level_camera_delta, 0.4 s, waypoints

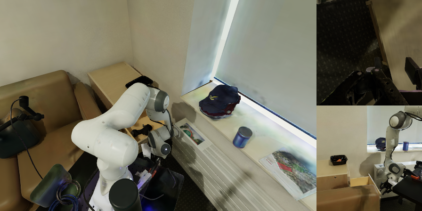R -74 1232 775, -35 78 52, -22 -60 77, 40. Camera 938, 0 70 72, 100 0 0

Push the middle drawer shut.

R475499534500499500500
